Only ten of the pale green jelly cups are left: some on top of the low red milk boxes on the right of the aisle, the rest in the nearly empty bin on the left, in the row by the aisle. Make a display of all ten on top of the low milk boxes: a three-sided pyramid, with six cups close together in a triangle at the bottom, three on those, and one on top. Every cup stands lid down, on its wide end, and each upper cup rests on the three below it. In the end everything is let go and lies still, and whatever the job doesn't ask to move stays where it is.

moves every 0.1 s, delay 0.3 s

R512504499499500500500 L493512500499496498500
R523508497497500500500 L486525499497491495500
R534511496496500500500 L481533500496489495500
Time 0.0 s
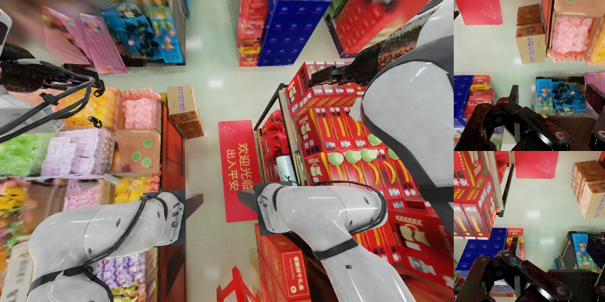C575 R572580322496589546401502489088e567534173 L409577312497588547400501491087e431534163

R534510497496500499500 L482530501497490495500
R534509496496500499500 L484528500497490495500
R533510496496500500500 L483529500497490495500
R534510496496500500500 L483530500497489495500
R534511496496499499500 L483530501497489495500
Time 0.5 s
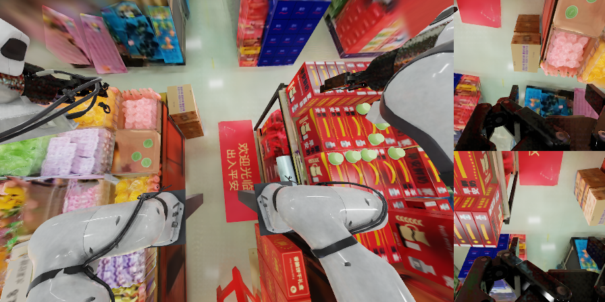C575 R586585320497591541401502489088e566532176 L401591311498591541404510473087e434529168

R534510496496499499500 L483530500497490496500
R534510496497500500500 L483529500497490496500
R535510496496500500500 L483529500497489496500
R534511497496500499500 L483529500497489496500
R534510497496500499500 L483530501497489496500
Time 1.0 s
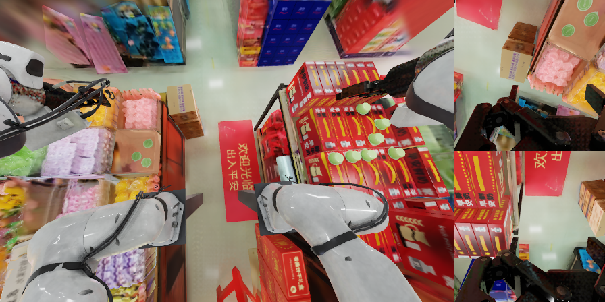C575 R602590318497593536401501489088e567527181 L394605310498593536411515456087e435522177

R534510497497500500500 L483530501497489496500
R534510496497500500500 L482530501497489496500
R535511497496500499500 L482529500497489497500
R534511497496500499500 L482529500497489497500
R535510497496500500500 L483529500496489497500
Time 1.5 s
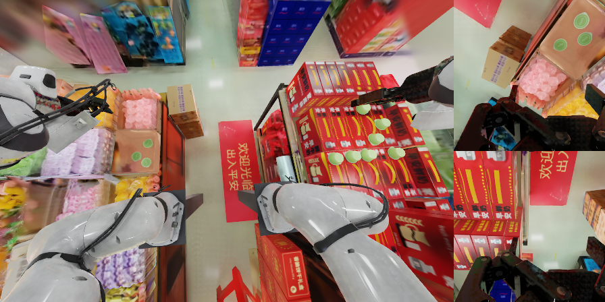C575 R621596316497596529401501489088e569520190 L384623310498596529425518436087e432513194

R534510496496499500500 L483529501496489497500
R534510497496499500500 L482529501497489497500
R533511497496500500500 L483530501497489497500
R535510497496500499500 L483530501497489497500
R534510497497500499500 L483529502496489498500
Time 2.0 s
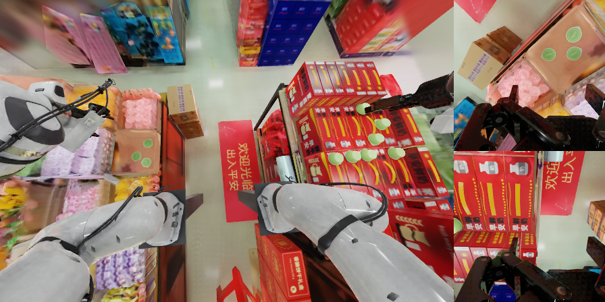C575 R636601313498597523401501489088e573515199 L376636309499597522439517422087e426508212

R534510497497500500500 L483529502497489498500
R533511497497500500500 L482530501497489498500
R534511498496500500500 L482530501497489498500
R533511499496500500500 L482530501496489498500
R534510498496499500500 L483529502496489499500
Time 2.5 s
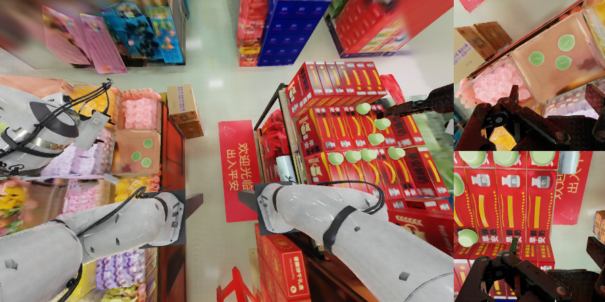C575 R654606311499599516401501489088e578511212 L367652308499599516458514410087e420508233

R535510497497499500500 L483530501497489499500
R534510497497500500500 L483530501497489499500
R534511497496500500500 L482530500497489499500
R534510498496500500500 L482529501496489499500
R531509498497500500500 L484528501497489499500
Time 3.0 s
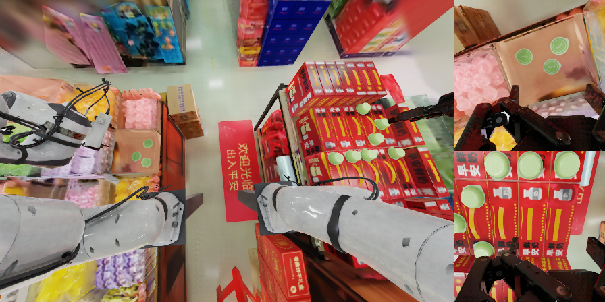C575 R671612309499600509401500488088e582509231 L359668308499600509479509403087e415515256

R526507498498500500500 L487523502497491499500
R520506497498500500500 L489518501498493499500
R511503499 L495510501499496499500
R509503501 L495509501500497499500
R509502500499500501500 L496508501499497500500
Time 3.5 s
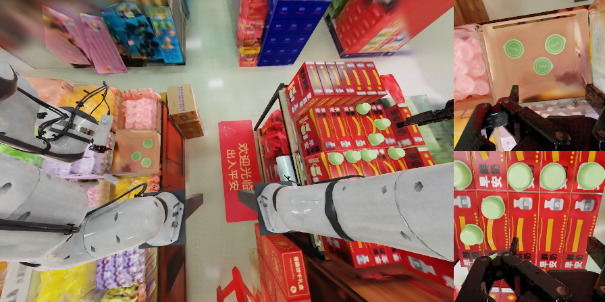C575 R687617306500600503401501489088e584512255 L350682308500600502498502400087e409525271

R512503497 L494510500499497500500
R509503500 L496509501499497500500
R507502501 L496507501
R507502499499500500500 L496507501499498500500
R507502500 L496507501499497500500
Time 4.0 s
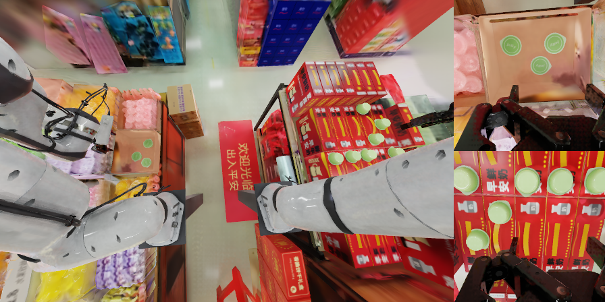C575 R691618306500600501401500489088e585515263 L348686307500600501504501400087e407529275

R507503501 L496507501499497500500
R505502500 L498504500
R502500499 L499502500
hold
hold
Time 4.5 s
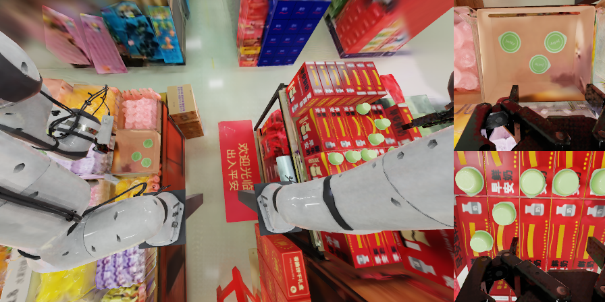C575 R695619306500600500401500489088e587516266 L347689308500600500508500400087e406532277

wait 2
L502510497499507499500
L504520495499515499500
L505527493499517499500
L504526494499517500500
L505524495499518499500
L505525495499518500500
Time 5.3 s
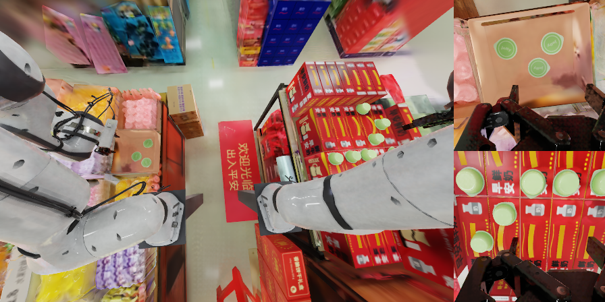C575 R695619306500600501401500489088e587516266 L348695305501600498491498400087e403535279

L504526494499518499500
L504526493499518499500
R502512496500506500500 L504526495499518499500
R504523491500512500500 L504525495499518499500
R507534486499515499500 L505526495499518499500
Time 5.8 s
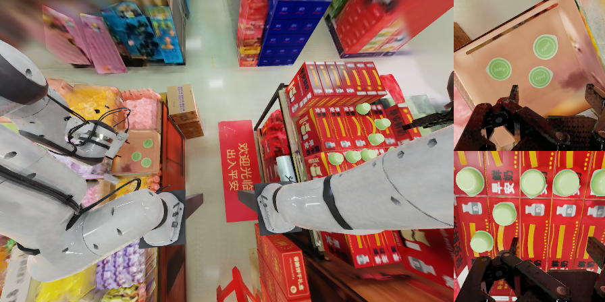C575 R695619306500600501401500489088e587517267 L351708302502600495458496409087e395544282

R507534488499516499500 L504525495499518499500
R506532488500516499500 L503526495499518499500
R507532487500516500500 L503526495499518498500
R507533486500517500500 L503526497500518498500
R507533488499517499500 L502526496500518498500
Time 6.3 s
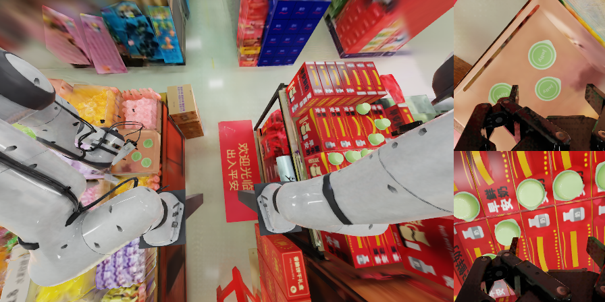C575 R696632300500600500401499513088e590520272 L354720299502600492432496427087e388553284

R507530489499515499500 L501525497500516498500
R505525491500512499500 L501521499499513498500
R505519492500510500500 L501516500500511499500
R503510496500505499500 L501508500500506500500
R503509497500504499500 L500507499500505500500
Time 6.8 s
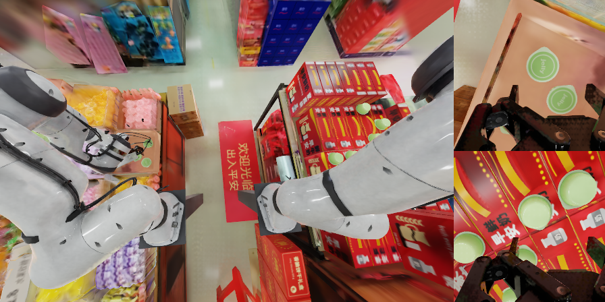C575 R699649293499600500410499543088e595526279 L355734296504599489412498453087e382564285

R503510497500505499500 L500507500500506499500
R503512493499505500500 L500509500500506499500
R503510496499504500500 L499508500500504499500
R503506498500504500500 L500506500500504500500
R503506497500504499500 L500506500500504500500
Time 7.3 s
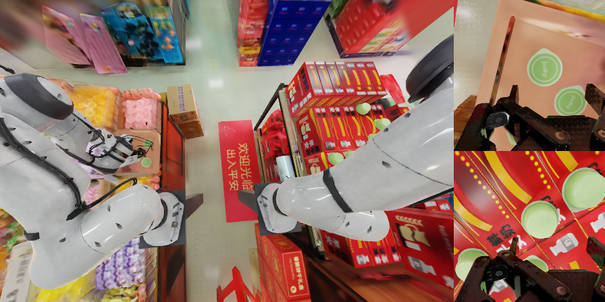C575 R700655291500600500415500552088e597529281 L356739296504599489407499464087e381569286

R503507496500503499500 L500506500500504500500
R502508497500503499500 L500506500500504499500
R501506498 L500504500
R501502499
hold
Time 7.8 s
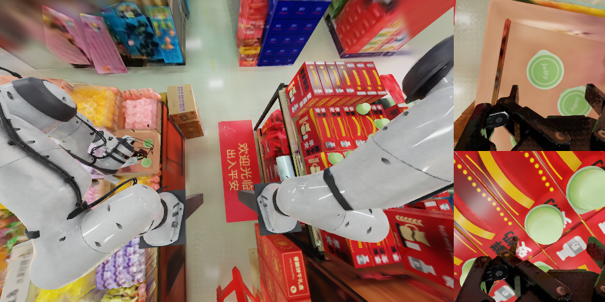C575 R701658290500600501418499558088e599531282 L356741295504599488405500470087e380572286

hold
hold
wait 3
R500511499 L500512499
R500522498 L500525497
R501527499 L499534496
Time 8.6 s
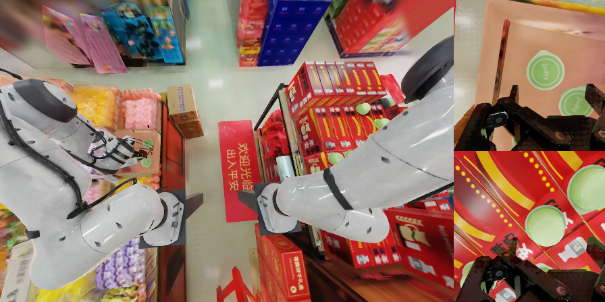C575 R701658290500600501418500558088e600532283 L356742295504599488404500471087e379575286

R502522500 L499533497
R502513502 L499526499
R502511501 L500523499
R501510501 L500519499
R501509502 L500516499
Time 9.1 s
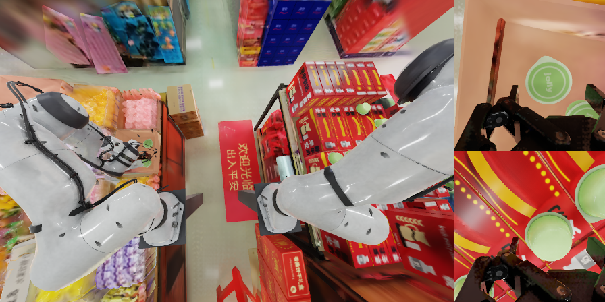C575 R701668289500600500419500558088e603536285 L356756293504599488404501471087e378585286

R501505501500500500460 L499512500
R502502500500500500460 L499510500
R502500500500500500460 L499505500500499501460
R501500501500500501460 L500501500500499501460
R500501501500500501460 L500499500500500501460
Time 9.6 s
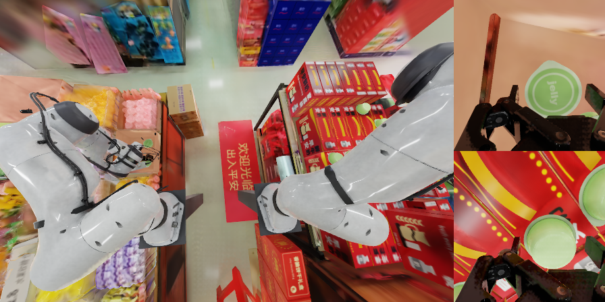C575 R701671289500600500419500558079e604538286 L356763293504599488404501471087e377593285

R500501500500500500460 L500499499500501500460
R500492501500500500460 L500499499500500500460
R500483503 L500499499500500500460
R499473511500503500490 L500488501500500500460
R498471517500505500490 L499477503
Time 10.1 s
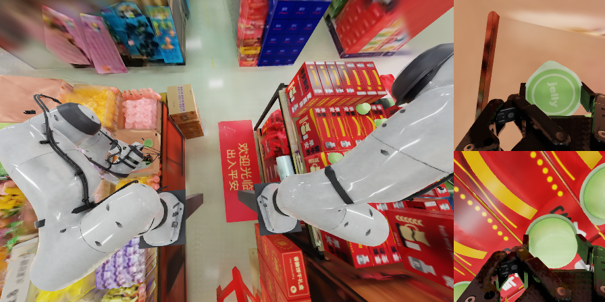C575 R701671289500600500419500558063e604538286 L356764293504599488405500470068e377594285

R497482520499507501490 L499465504
R498491518499509501490 L500463502
R500495514500509500490 L500466501
R500495515500509500490 L500466501
R498496517500509500490 L500465501
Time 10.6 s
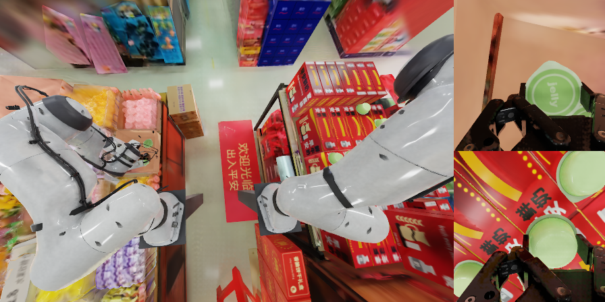C575 R700661298500600500425500566063e599534285 L356753294504599489405500470068e378583285

R499497517500508500490 L501466500
R500498510500505500490 L501478499
R500498507500504501490 L501484499
R501497507500505501490 L500486499
R500497509500504500490 L499482499
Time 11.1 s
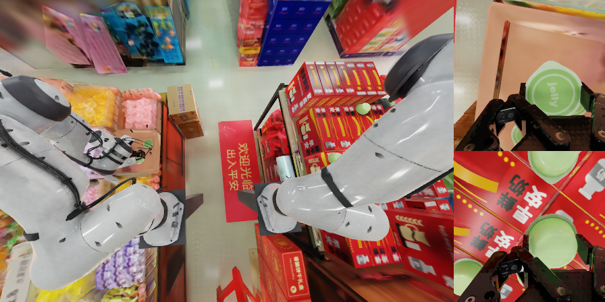C575 R700660305501600500435500576063e598536288 L355738295504599489405500470068e380568284

R500498507500503500490 L500484499
R500498505500503500490 L500489499
R501498504 L501492500
R500499504500502500490 L500492500
R499499504500503500490 L500492500
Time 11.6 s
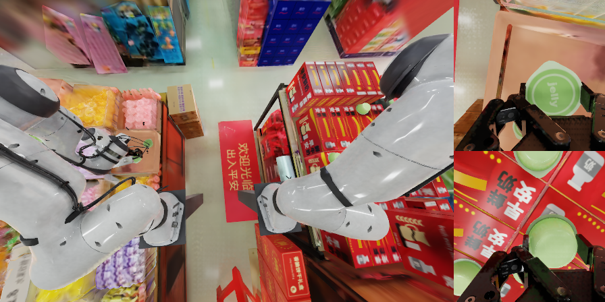C575 R700660309500600500440500580063e597537289 L356730295504599489405500470068e382561283

R500498503 L500492500
R500498504500502500490 L500492500
R500498502 L500495499
L500498499
hold
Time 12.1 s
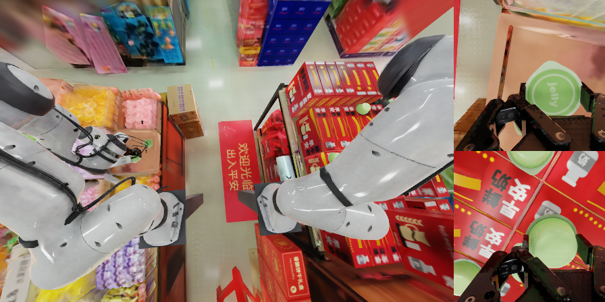C575 R700659311500600500443500582063e597537290 L356726295504599489405500470068e383558282

hold
hold
hold
hold
hold
